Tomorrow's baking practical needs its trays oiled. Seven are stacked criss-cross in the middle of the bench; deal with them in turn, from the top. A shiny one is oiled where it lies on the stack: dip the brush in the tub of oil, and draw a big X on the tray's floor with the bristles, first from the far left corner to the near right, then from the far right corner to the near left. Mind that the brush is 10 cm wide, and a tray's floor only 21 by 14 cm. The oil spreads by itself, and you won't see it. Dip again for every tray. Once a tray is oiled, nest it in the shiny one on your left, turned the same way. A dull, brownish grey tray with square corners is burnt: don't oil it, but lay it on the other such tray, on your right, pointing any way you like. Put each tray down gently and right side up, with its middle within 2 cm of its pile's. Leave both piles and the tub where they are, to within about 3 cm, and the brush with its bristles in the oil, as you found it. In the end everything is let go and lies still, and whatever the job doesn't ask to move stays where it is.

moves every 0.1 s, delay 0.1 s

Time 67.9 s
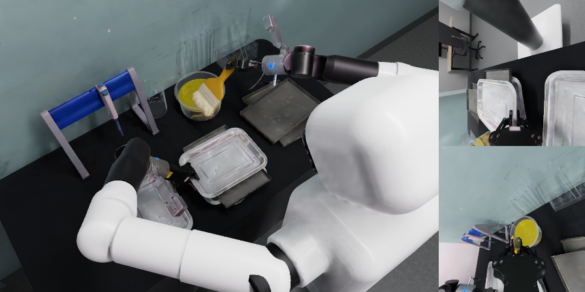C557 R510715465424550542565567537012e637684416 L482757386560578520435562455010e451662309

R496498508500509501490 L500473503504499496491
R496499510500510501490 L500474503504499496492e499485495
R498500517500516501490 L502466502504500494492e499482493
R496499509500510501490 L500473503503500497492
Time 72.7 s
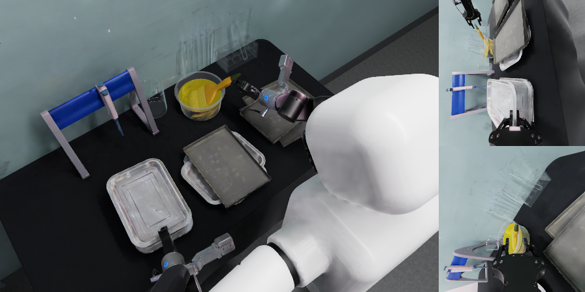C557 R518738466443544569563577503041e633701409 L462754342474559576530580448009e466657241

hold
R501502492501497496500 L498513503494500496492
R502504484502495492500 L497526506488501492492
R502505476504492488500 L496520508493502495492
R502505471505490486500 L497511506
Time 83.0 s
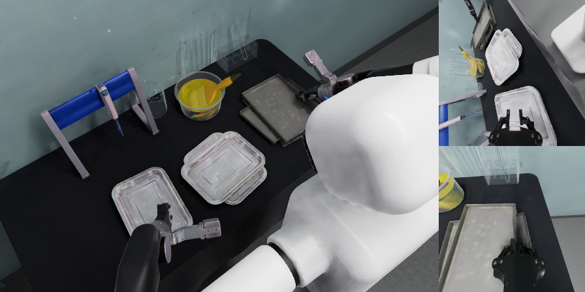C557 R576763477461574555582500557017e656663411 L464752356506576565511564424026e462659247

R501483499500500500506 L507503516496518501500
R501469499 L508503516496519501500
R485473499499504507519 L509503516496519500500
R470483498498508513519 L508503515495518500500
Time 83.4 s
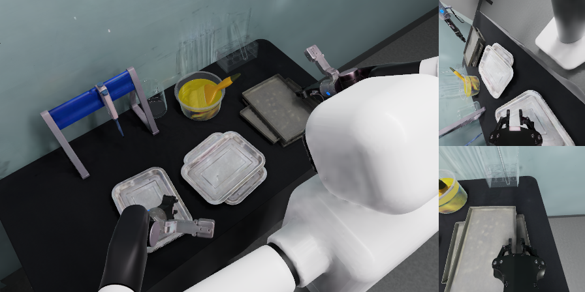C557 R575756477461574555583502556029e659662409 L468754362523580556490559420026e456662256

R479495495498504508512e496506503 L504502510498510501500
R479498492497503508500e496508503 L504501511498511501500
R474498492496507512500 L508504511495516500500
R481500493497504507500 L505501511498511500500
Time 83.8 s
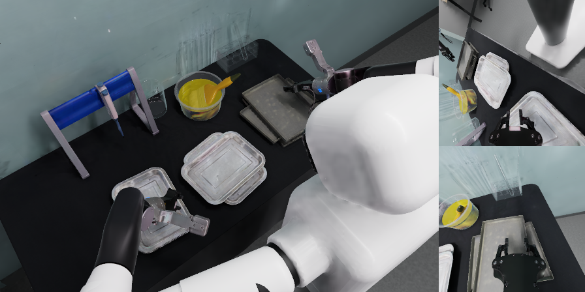C557 R565751477454568557586518548044e657663410 L471755366533583545473554420026e453664266

R479499492497504508500 L504501510498510500500
R472495494497507513500 L507504509496514500500
R479499493498503507500 L505502509498510500500e497508518
R479499492497504507500 L504502508498508500500e498508516
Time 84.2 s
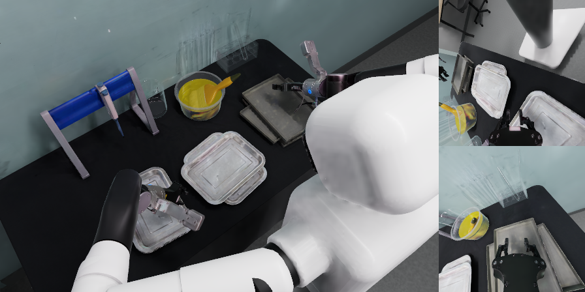C557 R555748475449562559586532541044e652665413 L473756370540585535459551424026e450666276

R471495493496507512500 L506505506497511500500
R478498492497503508500 L505503506498508500500
R478499492497504508500 L503501506499506500500
R472496494497507513500 L504502506498509500500
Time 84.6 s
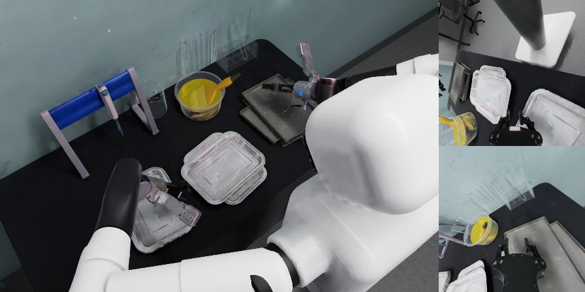C557 R546746473445557561583545533044e648667415 L475757372544586527451548428026e449668283

R478499493498503508500 L503501505498506500500
R480500493497504507500 L502501505499505500500
R472495495496507512500e486521503 L503502504498507500500
R478498493497503508500e491519500 L502502503499504500500
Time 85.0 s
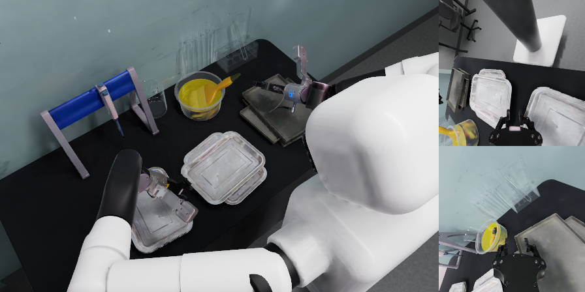C557 R536743472442550565577559524044e642671418 L476757374546586521444547432026e449669289

R483503493497504507500 L502501503499503500500
R481500496497506509500 L502501502499504500500
R476498493497504509500 L503501503499504500500
R482499495497504507500e491520498 L501501502499503500500
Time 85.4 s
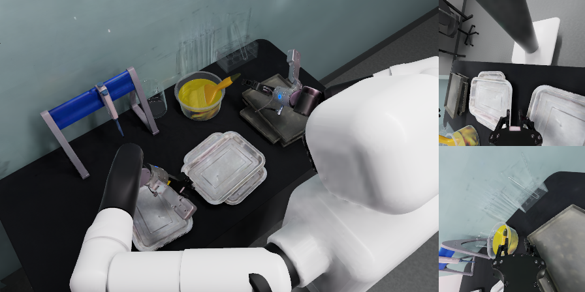C557 R527741471440544567570569517044e637678418 L477758376548586517440546434026e449669293

R486500495498503506500e494520496 L501501501499503500500
R491504496498503504500 L501501501
R492504496498502503500 L501501501499502500500
R493500497498501503500
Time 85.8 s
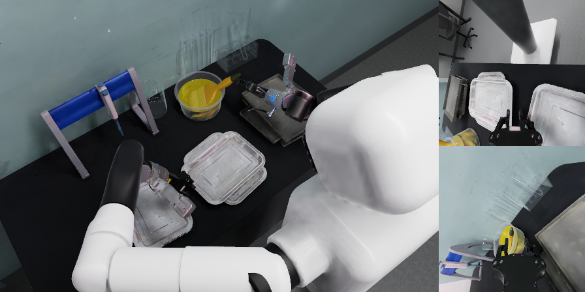C557 R521740469440540569565575512044e634684417 L478758376548587514438545436026e449670295

R494501498499501502500e499513495 L501501501500502500500
R494501499499502502500e498516494 L501501500500503500500
R494504496498502503500 L502501501
R495504496 L502501501499502500500
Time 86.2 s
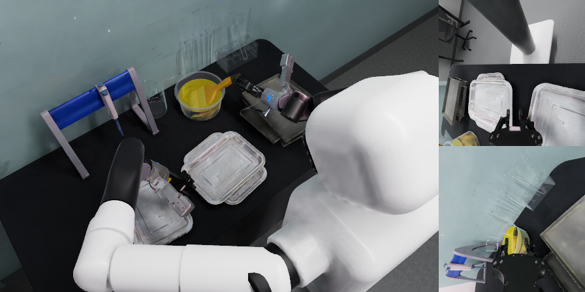C557 R518739469440538570561578510044e632688416 L478758377548587513436545438026e450670297

R497503498
hold
hold
hold
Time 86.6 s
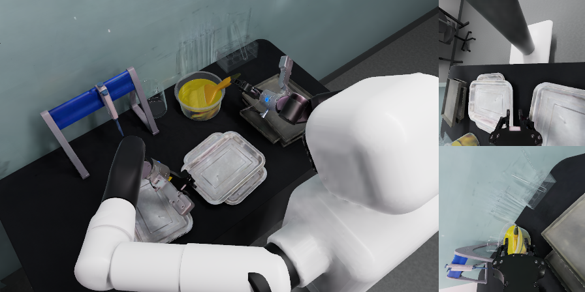C557 R517739469440538570561579510044e631689416 L478758377548587511435544438026e450670298

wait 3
R494505508
R488507515499500500500
R488506515
R490504512500500501493e491513496
R491503510500500501493e493514495
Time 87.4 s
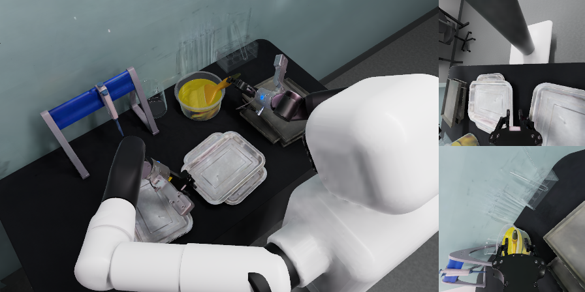C557 R513742474440538570561579509043e627691416 L478759377548587511435544438026e450670298

R494507507
R495506505
R495502506
R497501504
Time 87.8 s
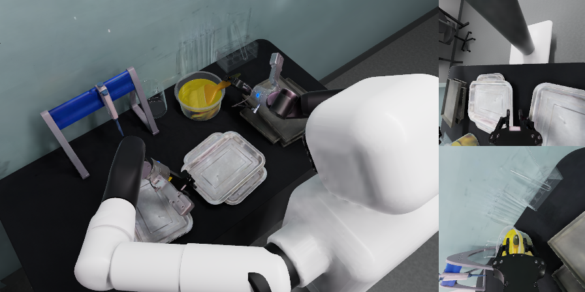C557 R511744477440538570560579509038e624694415 L478759377548587511435544438026e450670298

R496501504500500500483
R495501505500500500483e496509496
R496499504500500500489e498509495
R500503501499500500476
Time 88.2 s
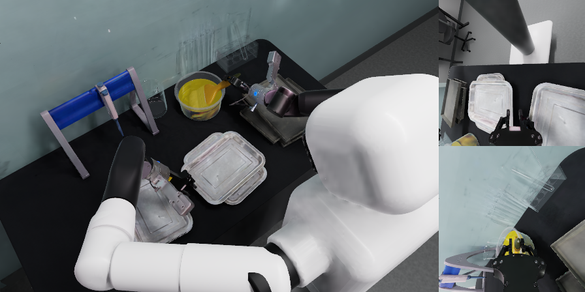C557 R509744478439538570561579509022e623696414 L478759377548587511435544438026e450670298

R500503501500500500478
R500501502500500500489
R500500501500500500489
R500500500500500500489
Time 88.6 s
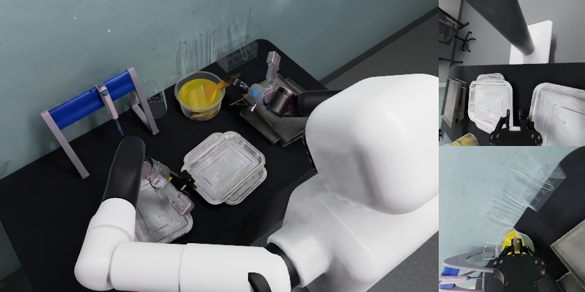C557 R509745479439538570561579509012e623697414 L478759377548587511435544438026e450670298

hold
R500499501
R500498501
R498493504501497499490
R496489506501493498490
R494480513503489497490
R492472517504486496490
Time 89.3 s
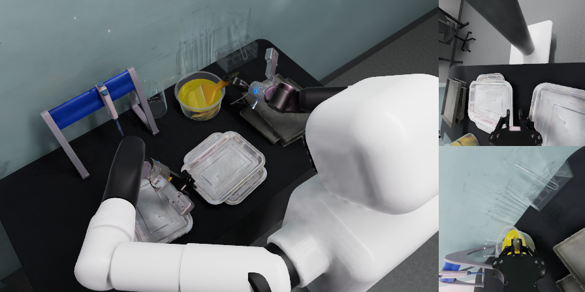C557 R507743479435540564562577514012e623695415 L478759377548587511435544438026e450670298

R492469518505486496490
R492469517505485496490e499486507
R490472515504485496490e496487506
R490472516504486497490
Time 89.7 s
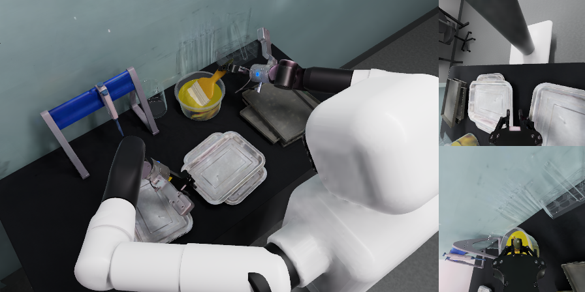C557 R503734484424543549562571533012e623688418 L478759377548587511435544438026e450670298

R488472512504485497490
R487473510504485496490
R487474508504485496490
R486475506504485496490
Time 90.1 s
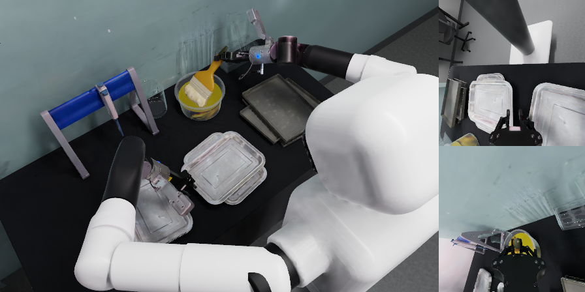C557 R499726487418546533557566549012e618682421 L478759377548587511435544438026e450670298

R488479505504488497490
R489482504503490498490
R493497502502495499490
R496508503
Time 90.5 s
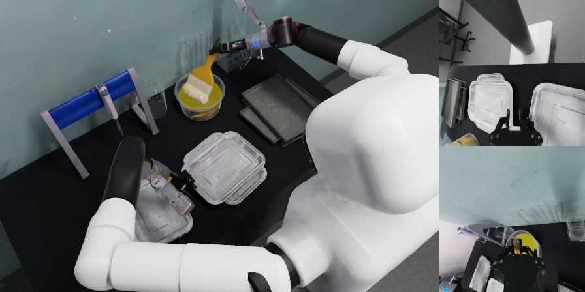C557 R495720488415549520550561561012e610677422 L478759377548587511435544438026e450670298

R499522500
R500530499
R500526499
R499518499
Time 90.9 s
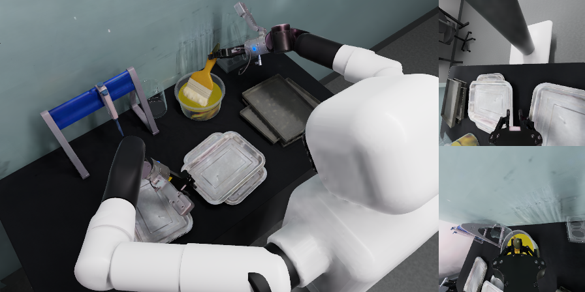C557 R494729489415549521550561562012e608679422 L478759377548587511435544438026e450670298

R499500500
R499486499
R499468500
R498455501
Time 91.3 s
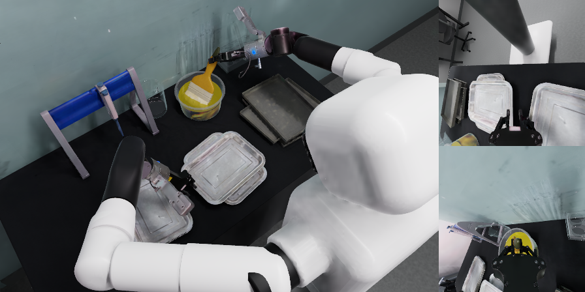C557 R495729488416550520551561561012e607679421 L478759377548587511435544438026e450670298

R498449501
R498450501e506490503
R496468486502492501490e504495501
R492486470502486501490
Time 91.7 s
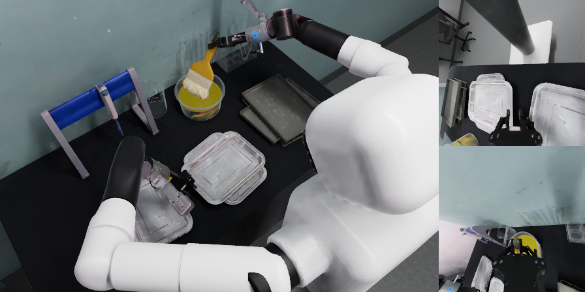C557 R494713487415550519549560563012e610675423 L478759377548587511435544438026e450670298

R494497475502489500490
R494497476502489500490
R493497469502486500490
R493498473502489500490
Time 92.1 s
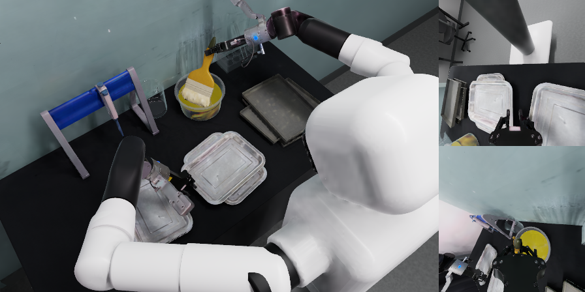C557 R492712476413549504537559572012e611674423 L478759377548587511435544438026e450670298

R492501473502489500490
R492504467502487500490
R492505470502488500490
R492505470502488500490
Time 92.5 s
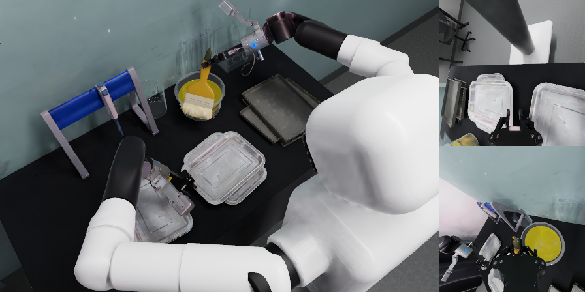C557 R489714464414550491524557579012e610673423 L478759377548587511435544438026e450670298

R491506467502487500490
R492506469502488500490
R492506468502488500490
R492506466502487500490
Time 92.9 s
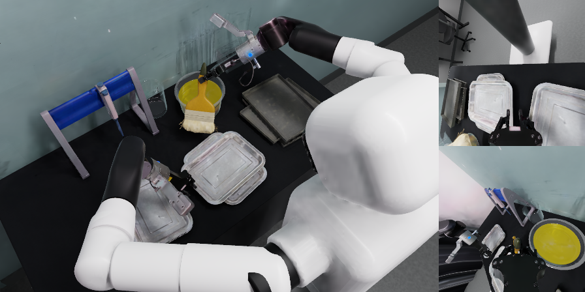C557 R487717451417551477511555583012e607673423 L478759377548587511435544438026e450670298

R491506465502487500490
R492506466502488500490
R492506465502488500490e491505498
R492506466502488500490e490505497
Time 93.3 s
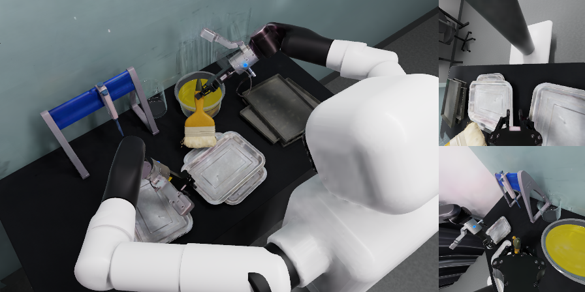C557 R484721438423553464496552585012e603673422 L478759377548587511435544438026e450670298

R494503477500492501490
R496503482501494501490
R497504483501494500490
R497504480501494500490
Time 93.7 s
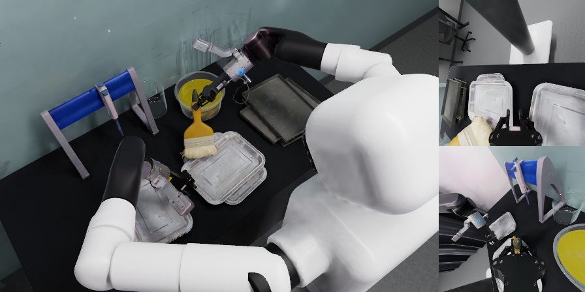C557 R482723429427553457486550585012e600674422 L478759377548587511435544438026e450670298

R497502484501495500490
R498501488500496500490
R498501489500496500490
R498501492501497500490
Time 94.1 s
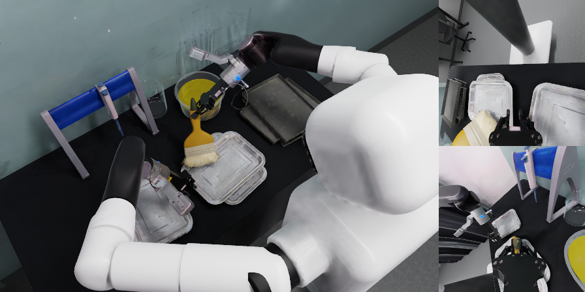C557 R481724422431554452480550584012e598674421 L478759377548587511435544438026e450670298

R498500493501498500490
R498499493501497501490
R498499492501497501490
R498499494
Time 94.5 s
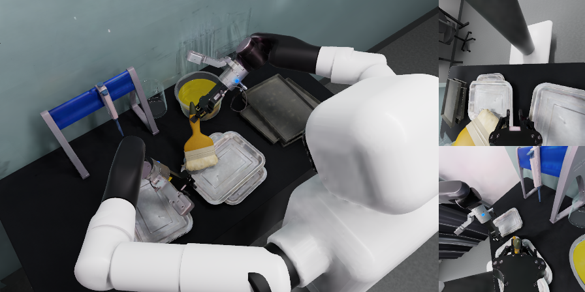C557 R481725420432554450477549584012e597675421 L478759377548587511435544438026e450670298

R499499497
R499498498
R499498499
R499498499
R499498499
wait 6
R501511501502503498490
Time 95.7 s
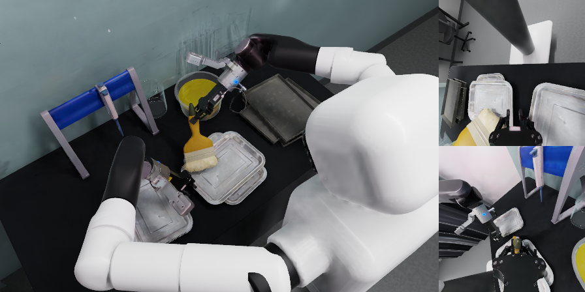C557 R481725418433554450477549584012e598675421 L478759377548587511435544438026e450670298

R503521501504507495490
R514516500501505496490
R521506501
R530505506
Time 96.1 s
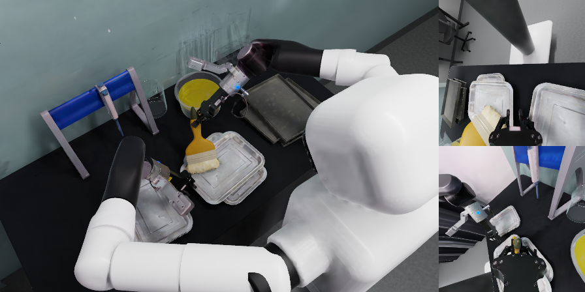C557 R483729418432558455483547587012e602676421 L478759377548587511435544438026e450670298

R536504507
R533504507
R534504506
R537504505
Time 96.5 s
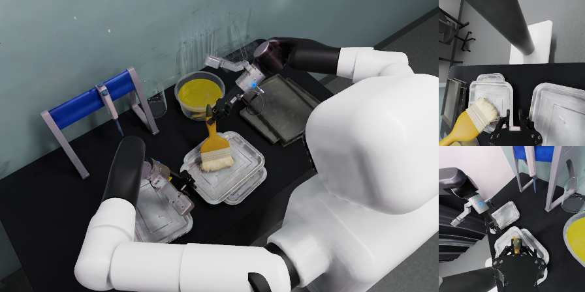C557 R495729421431558456483547587012e614675423 L478759377548587511435544438026e450670298

R533505506
R533505506
R536504505
R526505505
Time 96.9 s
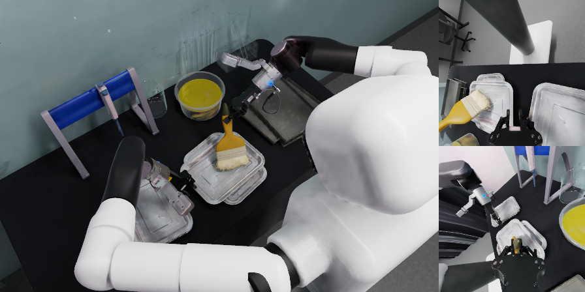C557 R508729422431558455483547587012e624674422 L478759377548587511435544438026e450670298

R517505503e514504496
R515504501e512504496
R506492507
R495480512
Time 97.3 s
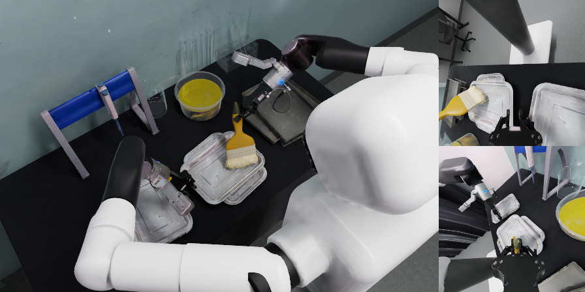C557 R515729424432558455484547587012e630674421 L478759377548587511435544438026e450670298

R482479521
R476488526
R483497519
R484506517
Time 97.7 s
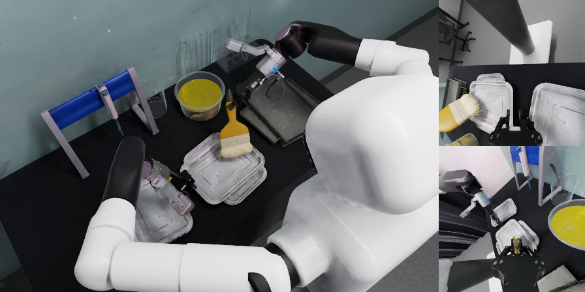C557 R508723431432558455484547587012e622672423 L478759377548587511435544438026e450670298

R481513522
R486510515
R493513507
R497518505
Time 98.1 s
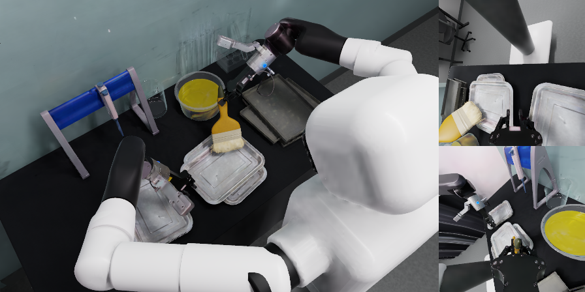C557 R502726437432558456483547587012e612673423 L478759377548587511435544438026e450670298

R498516494
R498508482
R497504470
R497504466
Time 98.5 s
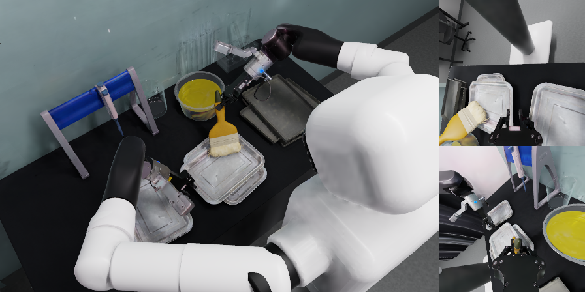C557 R500729434431558456484546587012e612675423 L478759377548587511435544438026e450670298

R498504469
R497504469e510513497
R496504466e509514496
R497504467
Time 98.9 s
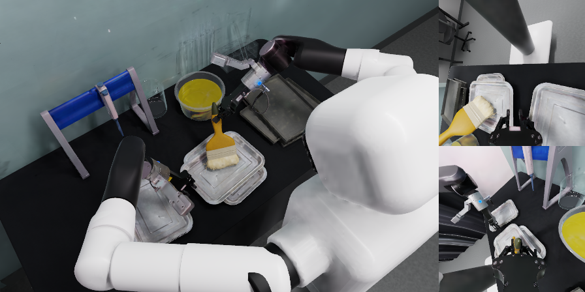C557 R497729421431558457484546587012e616678422 L478759377548587511435544438026e450670298

R498505468
R497504470
R498504475
R500504483
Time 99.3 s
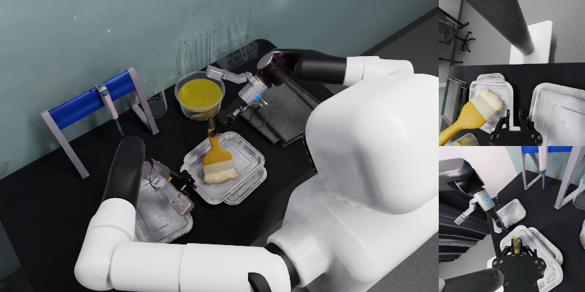C557 R495730409431558456484547587012e618681421 L478759377548587511435544438026e450670298

R500504486
R502489495
R503474505
R501478508
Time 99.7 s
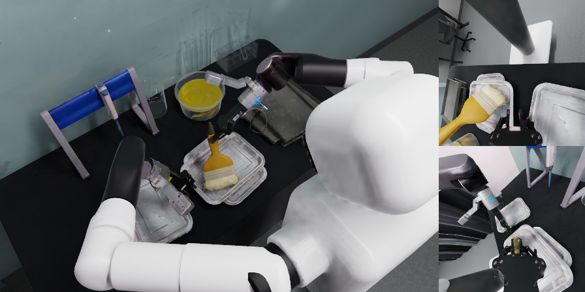C557 R495727405432558455484548586012e618681421 L478759377548587511435544438026e450670298

R500491504
hold
R501502500
R501502500
R502502500
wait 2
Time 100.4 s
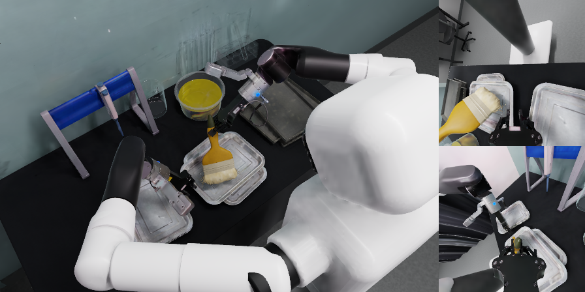C557 R495723406432558456484547587012e619679422 L478759377548587511435544438026e450670299

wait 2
R499497515500504500490 L506507506497500504500
R499495530499508500490 L511515512493501507500
R499494531500508501490 L514513512494502505500
R499493531500508501490 L508512508498501503500
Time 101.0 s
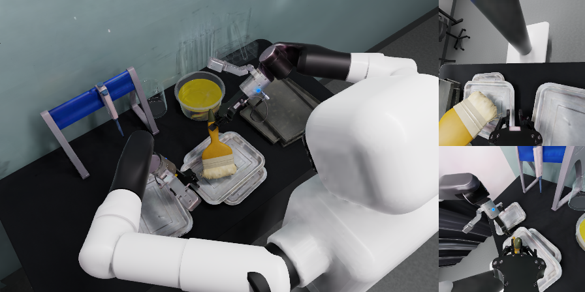C557 R495723412429558459489548587012e619679422 L481762380543590506432537436026e451671304

R498491535499509501490 L504514504
R498491541499511501490 L504517503
R498494525500507501490 L504511501
R499494524500507501490 L502505500
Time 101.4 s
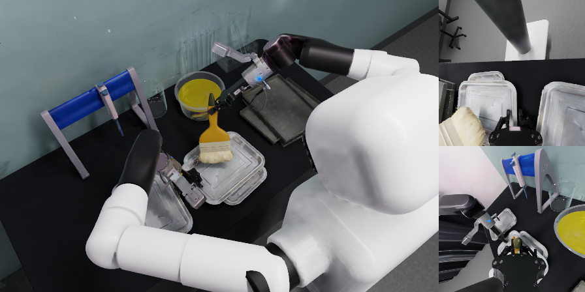C557 R495720425424557467499549587012e620679422 L483767382542591505431535436026e452673309

R498492532499509501490 L501504500
R499491540499511501490 L502505500
R499493525500506500490 L502503500
R498492523500506501490 L501502500500500500483
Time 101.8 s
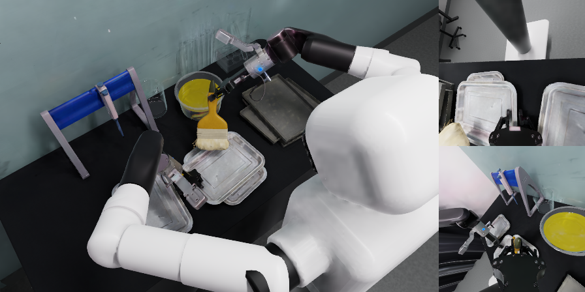C557 R495718437421556475509551586012e620678422 L483768382542591505431535436026e453673309

R498491531499509501490 L500502500500500500483
R499490539499511501490 L500502500500500500489
R498493524500507501490 L500502499499500500495
R498492523500507501490 L500502499499500500485
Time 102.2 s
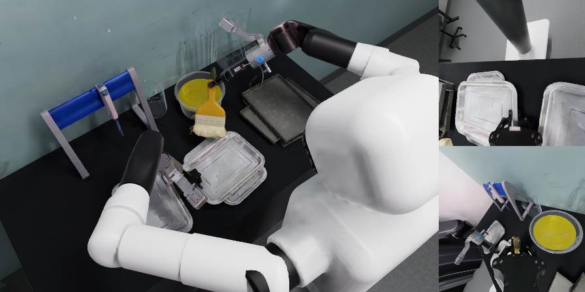C557 R495716448418555484519552584012e619678422 L483768383542591505431535436015e453674309

R498491531499509501490 L500502499500500500485
R499490534499510501490 L500501499500500500486
R498490533499510501490 L501490499504500495490
R498490535499510501490 L501479500509500490490
